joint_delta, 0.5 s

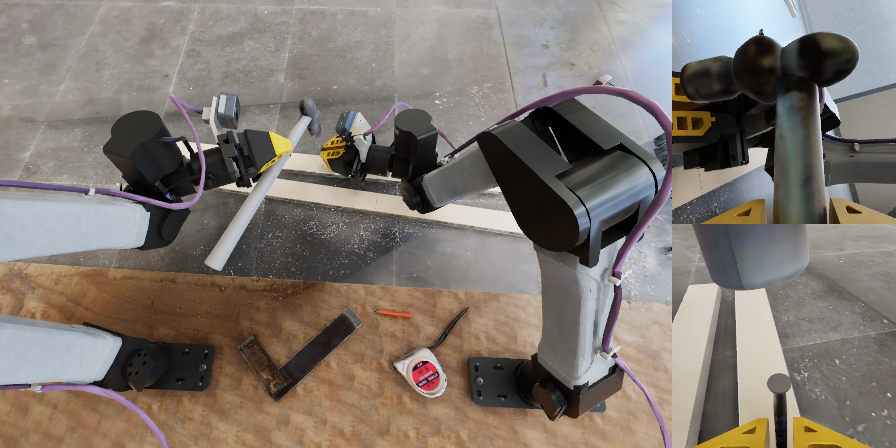R joints 29 134 62 57 -44 -12, 402 40 65, 27 94 -19, 96 -27 2, 6. L joints -13 94 28 57 52 -65, 327 98 181, 40 -91 -9, -24 -20 95, 21. Camera 54 -4 577, 35 3 -93, 4 -100 -2

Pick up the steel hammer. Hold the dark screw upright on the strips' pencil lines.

R501528507494500498494 L494501500502494498479
